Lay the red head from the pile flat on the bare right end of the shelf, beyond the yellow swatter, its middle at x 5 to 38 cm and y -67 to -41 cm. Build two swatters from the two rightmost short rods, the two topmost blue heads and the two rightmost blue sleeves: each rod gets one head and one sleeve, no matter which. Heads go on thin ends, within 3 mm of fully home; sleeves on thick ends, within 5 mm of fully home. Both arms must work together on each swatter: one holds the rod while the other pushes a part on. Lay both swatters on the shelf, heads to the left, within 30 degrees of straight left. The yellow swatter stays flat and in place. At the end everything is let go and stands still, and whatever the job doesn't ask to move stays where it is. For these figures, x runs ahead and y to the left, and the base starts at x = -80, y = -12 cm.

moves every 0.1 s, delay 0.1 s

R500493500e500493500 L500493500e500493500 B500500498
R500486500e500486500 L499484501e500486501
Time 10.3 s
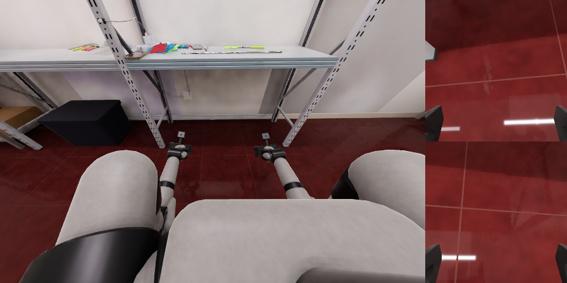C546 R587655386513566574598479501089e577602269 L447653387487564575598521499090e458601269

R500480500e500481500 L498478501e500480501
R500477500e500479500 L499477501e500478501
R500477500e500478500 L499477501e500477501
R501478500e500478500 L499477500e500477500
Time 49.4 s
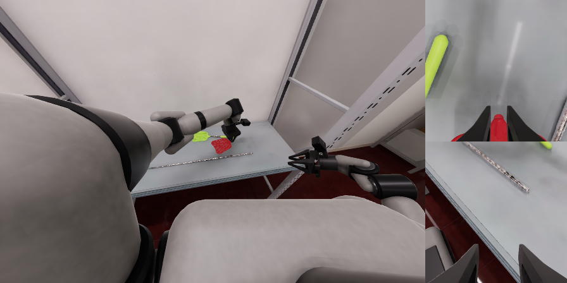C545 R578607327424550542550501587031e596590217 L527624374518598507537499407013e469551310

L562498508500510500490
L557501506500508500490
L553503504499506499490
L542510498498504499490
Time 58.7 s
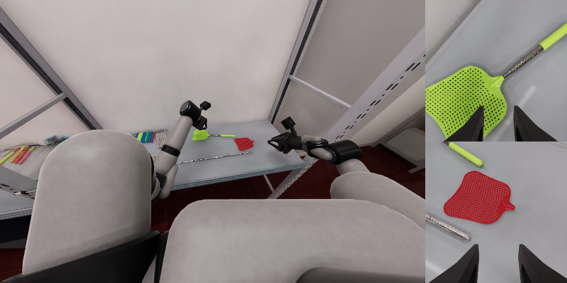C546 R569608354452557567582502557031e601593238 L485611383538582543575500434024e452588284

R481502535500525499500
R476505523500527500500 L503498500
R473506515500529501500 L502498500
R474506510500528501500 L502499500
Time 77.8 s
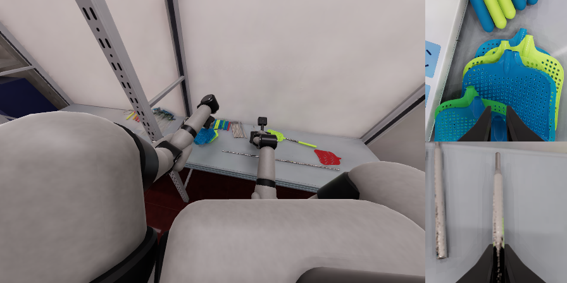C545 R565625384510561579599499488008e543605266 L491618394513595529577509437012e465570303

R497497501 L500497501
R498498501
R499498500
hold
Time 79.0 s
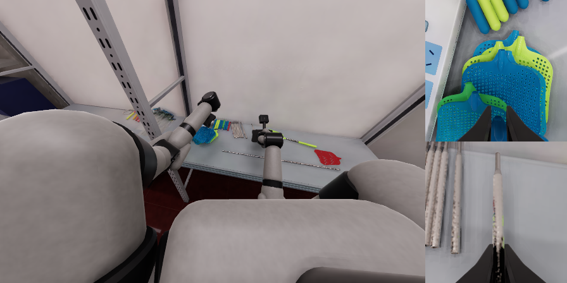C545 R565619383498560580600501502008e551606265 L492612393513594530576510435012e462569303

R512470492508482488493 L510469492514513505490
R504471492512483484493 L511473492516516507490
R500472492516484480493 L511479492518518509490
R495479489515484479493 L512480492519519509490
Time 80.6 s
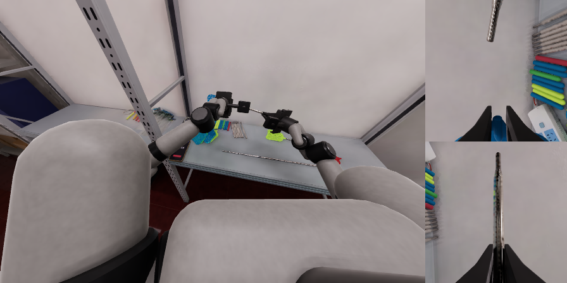C545 R556574370445509583520405523008e599595246 L520572381540550577488586451012e436571287

R492480498512491487493 L510493496502498503490e503487509
R491487500508495492493 L505493499
R490492502505497496493 L503495500
R492497502503499498493
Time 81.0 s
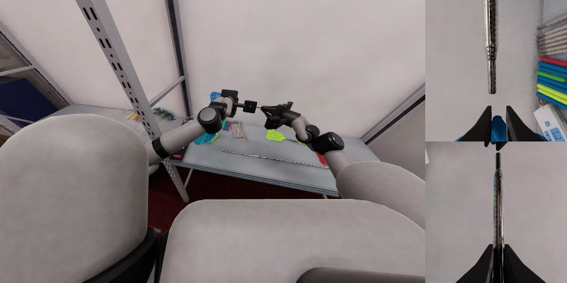C545 R553567369437507577503401511008e604590250 L523569379537549579486587453012e437568290

R496497502
R498496501
R500497501
R502497501
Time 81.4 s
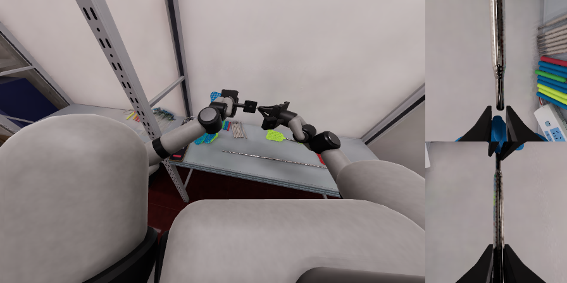C545 R550568369436507577501401511008e604590251 L523569379537549579486587453012e437568290

R502497501
R503497501
R503497501
R502498501
hold
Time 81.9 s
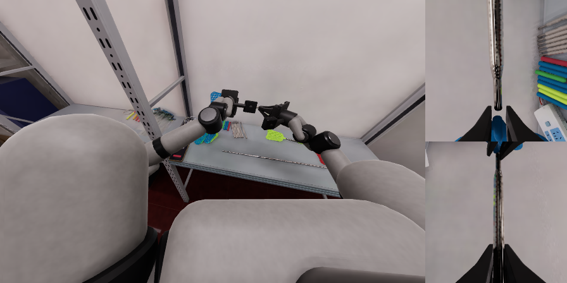C545 R551568369436507577502401510008e604590251 L523569379537548579486587453012e437568290

R500498500
hold
L501498499499499501490
L501498498
L502496497501499502490
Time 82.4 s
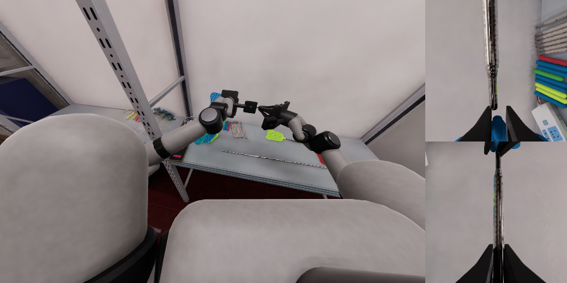C545 R551568370437507577501400510008e604590251 L523570379536550579486587452012e438568290

L503495497
L503496498500499501490
L503496499
L503496499
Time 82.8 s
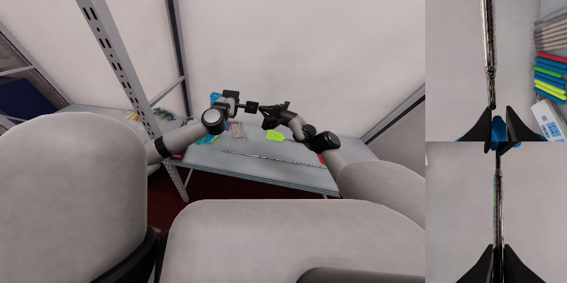C545 R551568370437506577501400510008e604590251 L523570378533550580485586452012e438567291

L503496499
L503496499e499492502
L502497499e499493502
L499498500
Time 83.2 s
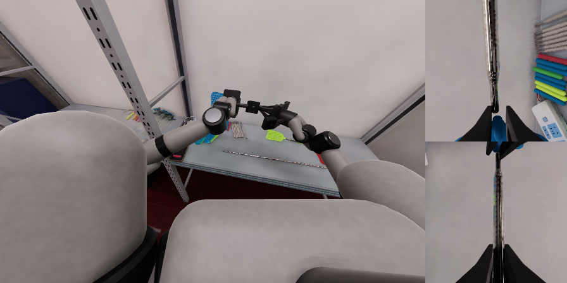C545 R551568370437506577501400510008e604590251 L525569378534550580484586452012e438566291

L498499501
hold
hold
hold
L500499501
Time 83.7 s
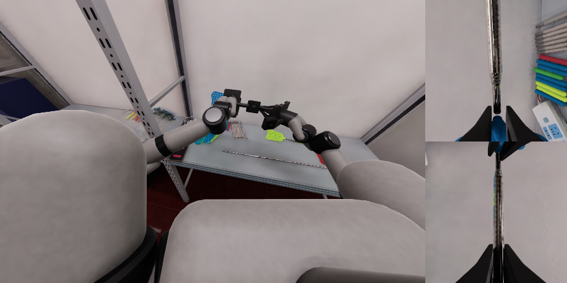C545 R551568370437506577501400510008e604590251 L525569378534550580485587452011e438565292

hold
L501499500
L502498499
L501498499
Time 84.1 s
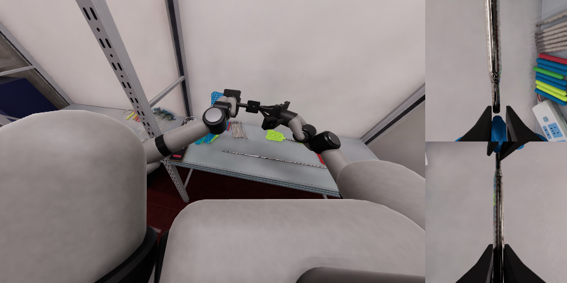C545 R551568370437506577501400510008e604590251 L525569378533550580485586452011e438565292

Le500494502
Le500494502
hold
hold
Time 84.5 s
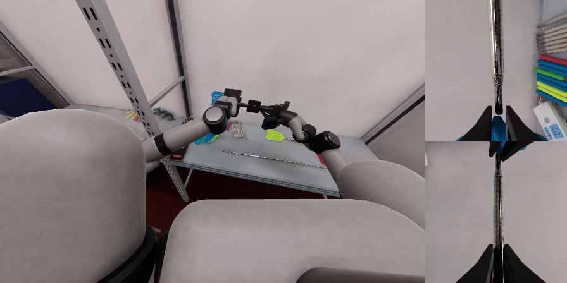C545 R551568370437506577501400510008e604590251 L525568378534550580485587453011e438564292

hold
L500501500500499501490
hold
L502499499
L502499499
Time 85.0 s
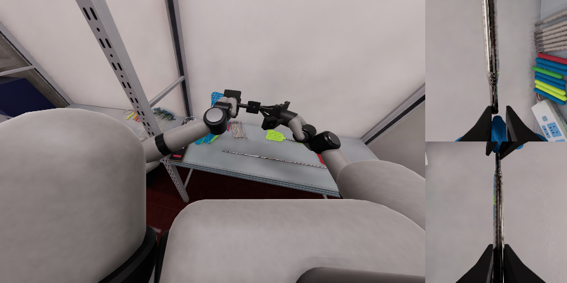C545 R551568370437507577501400510008e604590251 L525569378533550580484586452011e438564292

L502499500500500501490
hold
hold
hold
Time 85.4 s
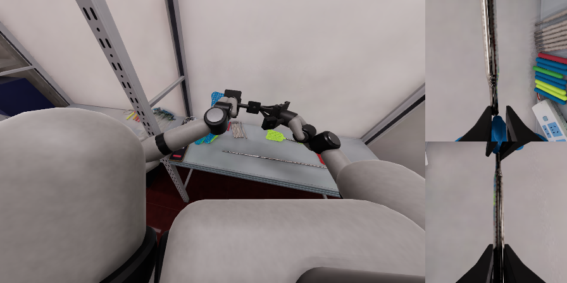C545 R551568370437507577501400510008e604590251 L525569378532550580484586452011e438563292

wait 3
L501498499
L501498499
L502498499500499501490
L502498499
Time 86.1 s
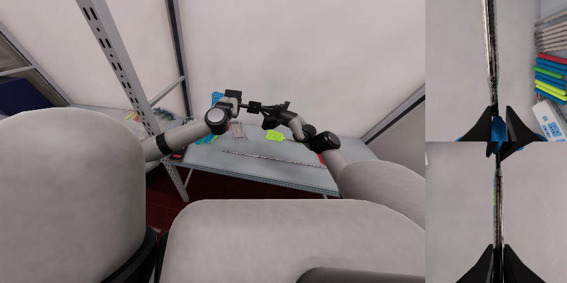C545 R551568370437507577501400510008e604590251 L525569378532551580484586452011e439563293

L503498499
L502498499
L502499499
L502498499
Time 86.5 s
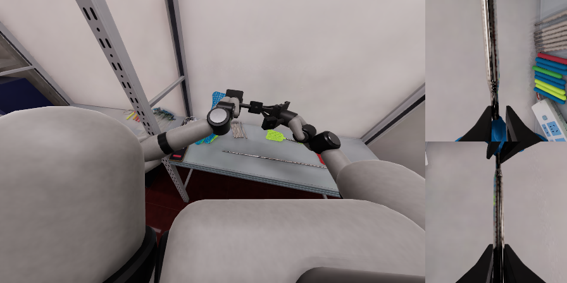C545 R551568370437507577501400510008e604590251 L526569377531551580483586452011e440563294

L501498500
L502499500
Le500493502
L501498499e500493502
